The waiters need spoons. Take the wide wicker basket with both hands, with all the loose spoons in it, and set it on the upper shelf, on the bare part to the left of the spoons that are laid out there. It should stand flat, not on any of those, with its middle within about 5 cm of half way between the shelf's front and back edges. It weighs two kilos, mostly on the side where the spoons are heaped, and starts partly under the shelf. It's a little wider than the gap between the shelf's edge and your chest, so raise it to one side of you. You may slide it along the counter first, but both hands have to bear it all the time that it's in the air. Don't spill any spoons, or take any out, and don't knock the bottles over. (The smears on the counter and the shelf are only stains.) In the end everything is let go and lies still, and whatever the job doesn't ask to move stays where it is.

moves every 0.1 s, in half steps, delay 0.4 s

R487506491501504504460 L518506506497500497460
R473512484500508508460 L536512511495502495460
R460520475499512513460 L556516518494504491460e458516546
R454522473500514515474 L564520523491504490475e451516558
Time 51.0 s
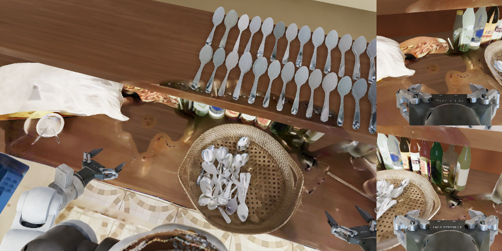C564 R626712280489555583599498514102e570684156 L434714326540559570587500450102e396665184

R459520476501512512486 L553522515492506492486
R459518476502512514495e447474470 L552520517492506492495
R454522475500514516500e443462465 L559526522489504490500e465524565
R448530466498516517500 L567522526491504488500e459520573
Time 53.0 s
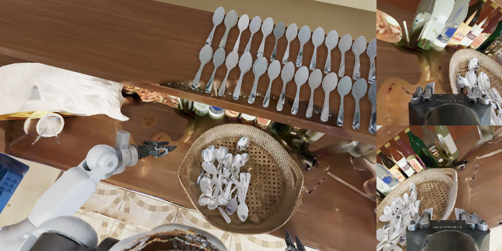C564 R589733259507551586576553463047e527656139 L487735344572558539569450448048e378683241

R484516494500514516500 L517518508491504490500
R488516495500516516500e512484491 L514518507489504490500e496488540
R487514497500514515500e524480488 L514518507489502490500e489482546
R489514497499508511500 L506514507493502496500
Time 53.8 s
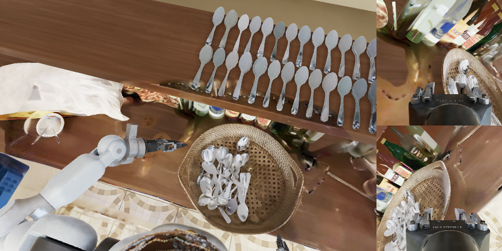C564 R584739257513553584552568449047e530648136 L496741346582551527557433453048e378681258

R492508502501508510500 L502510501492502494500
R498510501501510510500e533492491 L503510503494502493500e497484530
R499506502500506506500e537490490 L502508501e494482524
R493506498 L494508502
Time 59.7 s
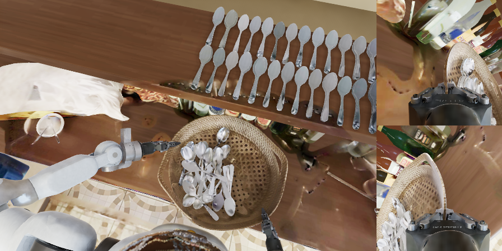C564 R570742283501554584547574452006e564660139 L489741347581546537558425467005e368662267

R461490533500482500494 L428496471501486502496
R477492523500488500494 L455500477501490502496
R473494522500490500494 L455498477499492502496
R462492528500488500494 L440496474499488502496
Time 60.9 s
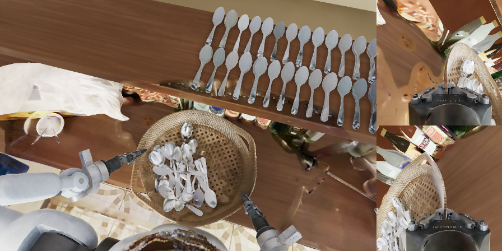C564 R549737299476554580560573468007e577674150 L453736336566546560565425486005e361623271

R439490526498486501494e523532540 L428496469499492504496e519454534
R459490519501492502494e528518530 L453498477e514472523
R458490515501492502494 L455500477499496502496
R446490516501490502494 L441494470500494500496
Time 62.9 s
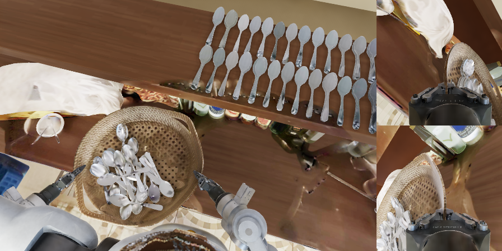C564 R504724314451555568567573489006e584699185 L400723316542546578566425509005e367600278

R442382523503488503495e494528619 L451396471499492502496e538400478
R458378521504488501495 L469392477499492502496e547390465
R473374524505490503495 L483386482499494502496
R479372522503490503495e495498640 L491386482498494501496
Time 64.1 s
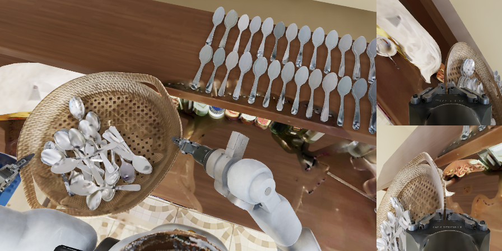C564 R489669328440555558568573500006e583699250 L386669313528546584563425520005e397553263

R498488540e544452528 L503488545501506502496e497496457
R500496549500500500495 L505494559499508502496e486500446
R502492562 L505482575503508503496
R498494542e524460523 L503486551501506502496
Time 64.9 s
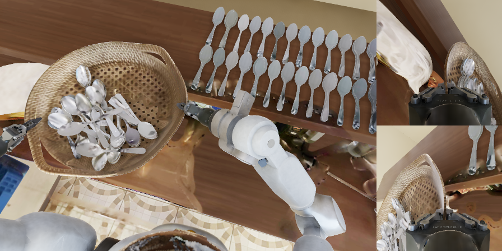C564 R493663351443555561568573498006e594682268 L390664338531546583564425518005e400549251

R498496540499502502495e506474521 L501490551501504504496e467522476
R497494550e505468526 L500494564501506502496e453532471
R502492562500504500495 L504486580504508501496
R498494540 L500486556503504503496
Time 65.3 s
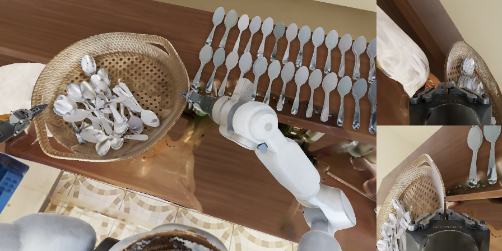C564 R494664360444555562568573497006e596677271 L391664349533546582564425516005e394553248

R496494540 L498486554501504504496e463532485
R497494550501500502495 L499492566e447548485
R497490561501504504495e492474527 L500484581505506503496
R494490541e499474521 L496482557505504503496
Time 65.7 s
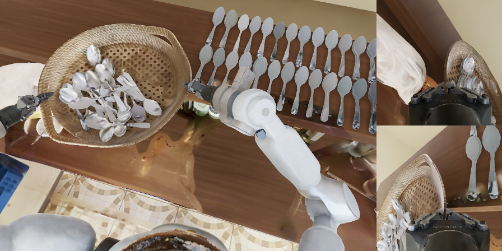C564 R496664369446555564568573495006e596673275 L393664360535546581564425515005e386559246

R496494540 L498486554502504501496e463542501
R499496550498500501495 L501490568e451560502
R500492562501504502495 L502482580505506503496
R495488543 L497476559505504503496
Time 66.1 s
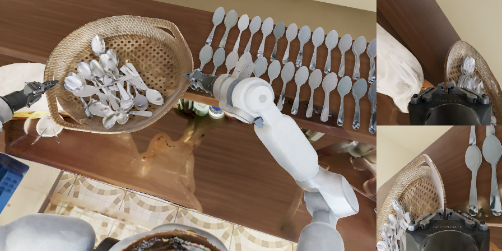C564 R497664379447555565568573494006e595670278 L394664372537547580565425513005e378567247

R494494541e497468521 L496482557e471548514
R497494550499500502495e496460526 L499490568501504502496e462568520
R502490562501502502495 L503482582504506501496
R493486543 L495476559505502503496
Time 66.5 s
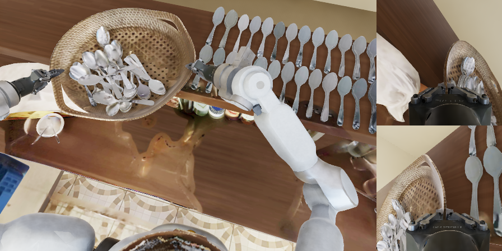C564 R499664388449555566568573492006e594666282 L395665384539547579565425512005e371577251

R492490541499502502495 L494480555504500501496
R495492551e489460528 L497486569502502501496e475572531
R500490562501502502495e487452530 L500484581e473594540
R496486542 L496478557
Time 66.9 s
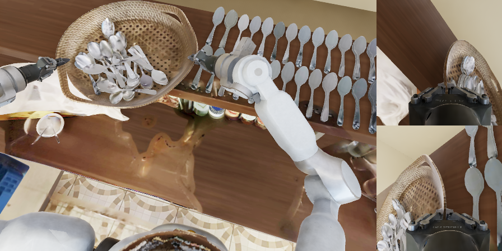C564 R501665398450555567568573491006e593660285 L397665396541547578566426511005e365589257

R493486543 L496476555504502501496
R496492555 L497484569
R500490564501502502495e475452529 L502486578
R494486541e489452521 L494482549
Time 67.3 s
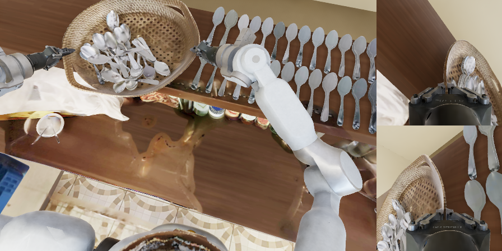C564 R503665408451555568567573489006e591655289 L399666407542547577566426510005e361606264

R492488539 L494482547505498495495
R493496545 L496484555
R501498545 L503496551
R496504534e482466517 L496506534e512488532
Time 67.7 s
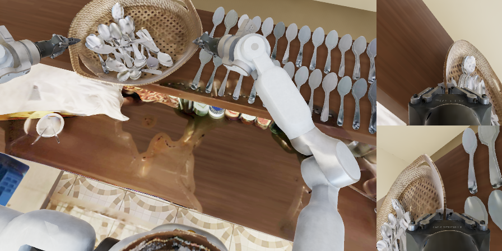C564 R505666418452555568568573488006e587650293 L402668419543548576567426509006e361628272

R492506527e487466514 L494510526e510492524
R495508522 L497512521
R493502514 L495508514
R492498510 L494506508
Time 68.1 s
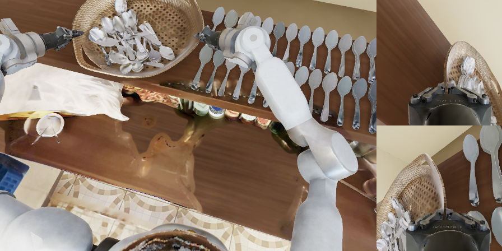C564 R506668426451555568567573489006e584645296 L403667428543547577567426508005e365639280

R489500507e497480505 L491506506
R491504506e499476504 L493510506
R495508503 L495512503e501488504
R495506503 L496510501e499486504
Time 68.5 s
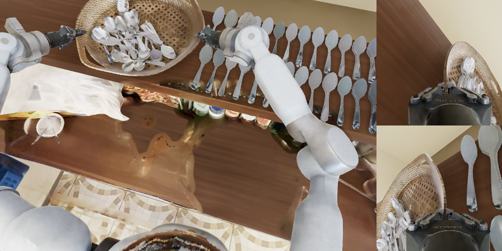C564 R507670429452555568567573489006e583641297 L403670431543547577567426507005e366639283

R494510502 L496512499
R494514502 L496516499
R494516502e499486502 L496518499
R494514502e499486502 L496516499
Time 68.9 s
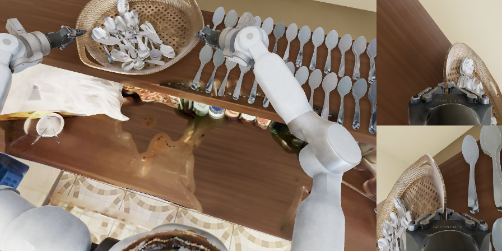C564 R506671430451554568567574490007e583639297 L403671432543546578567426507006e366638283

R496514499 L498514499
R496512499 L498514499
R496512499 L498512499
R495512497 L497512497
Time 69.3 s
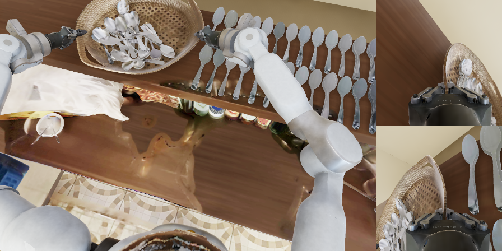C564 R506671430451553569566574490008e584638298 L403671433543546578567426507007e366638283

R495512497 L497512497
R496512499 L498512499
R496512499 L497512497
R495512497498502499525 L497512497498502501526
R495512497498502499525 L497512497498502501526
R499512498496500499520 L496510499498500501520
R518516506498504499505 L483520498495498503505
R520510507 L485518498
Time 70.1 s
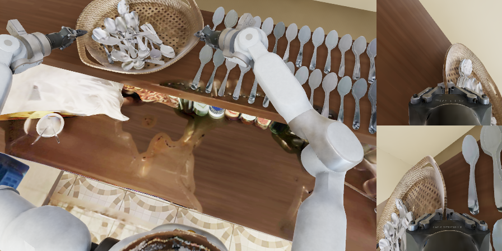C564 R505671430451553569566574490012e584637298 L403672433543546578567426506011e366638283

R506506500 L489512499
L493510498
R514486484 L484494477
R528472466 L473480459
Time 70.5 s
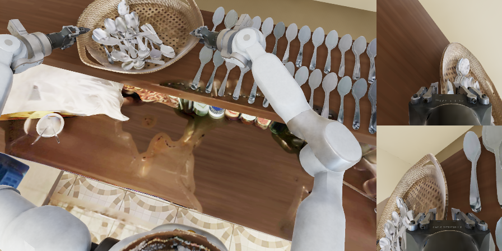C564 R505672430451554569566574490032e583638298 L404672433544545577566425506031e367638283

R536460456 L466468449
R531454451 L473468445504500499500
R525456452505498503500 L478470446
R524444442510498508500 L473464435507502496500
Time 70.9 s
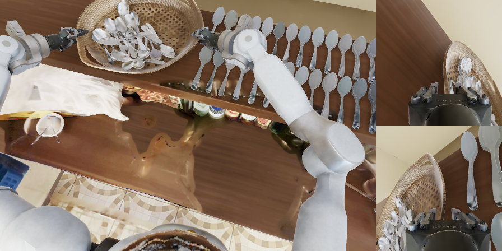C564 R508671426451554568566574489032e588638296 L400670429544546577566425507031e365635280

R525438429515500511500 L470448423514502492500
R514428428515498511500 L466444424513500495500
R498422430513496509500 L480438431511502495500
R495426450510498508500 L489442449509502496500
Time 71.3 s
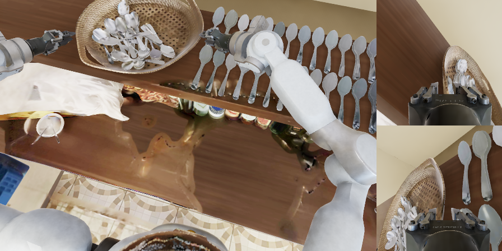C564 R514661417450551570565576491032e600637288 L395661417545541579564423503031e360622267

R495438464508500506500e514516482 L489446466507500496500e509446465
R497466482e502518493 L498472484e507466486
R496488493 L500494494
L504502499
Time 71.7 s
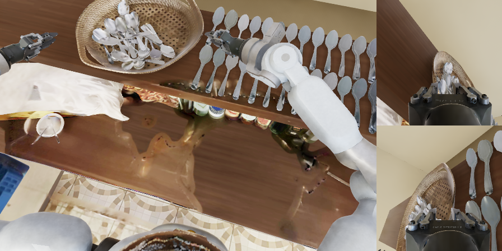C564 R516645403447540574559581499032e610639280 L388647403547531583560420495031e359606254

hold
hold
hold
hold
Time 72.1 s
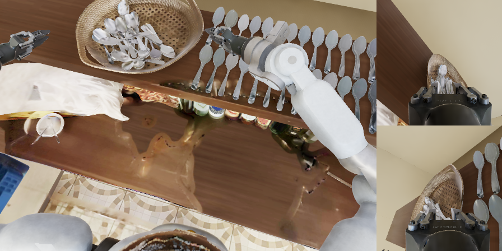C564 R516642402446539575558581500032e612640278 L388645402547530583560420495031e360602251

hold
hold
hold
hold
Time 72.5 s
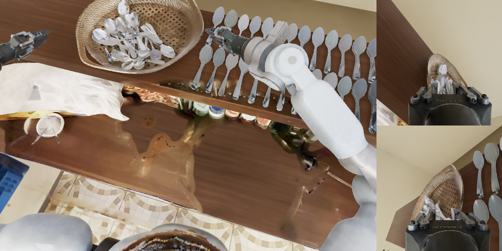C564 R516642402446539575558581500032e612640278 L388645402547530583560420495031e360602251

hold
hold
hold
hold
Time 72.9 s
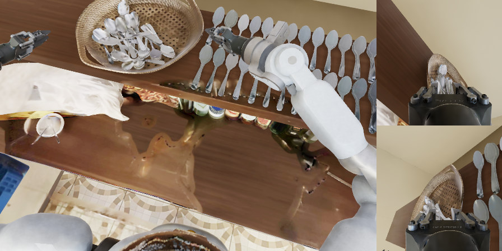C564 R516642402446539575558581500032e612640278 L388645402547530583560420495031e360602251

hold
hold
hold
hold
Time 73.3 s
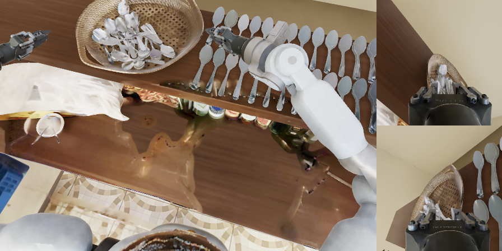C564 R516642402446539575558581500032e612640278 L388645402547530583560420495031e360602251

done
